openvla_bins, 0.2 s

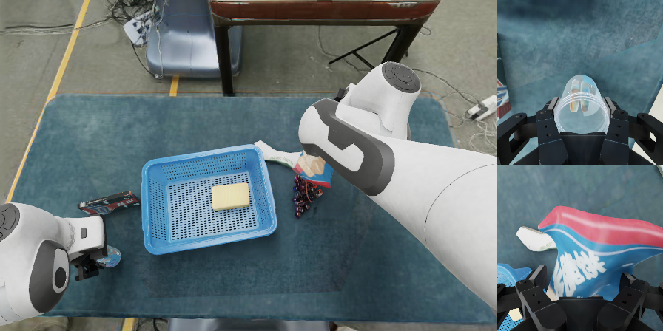R 190 -42 775, -17 31 93, 91 42 3, 80. L -380 224 737, 1 42 91, 26 88 -40, 49. Camera 853, -1 -41 -91

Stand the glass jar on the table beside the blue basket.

106 133 126 128 125 120 239 128 129 130 128 128 128 28
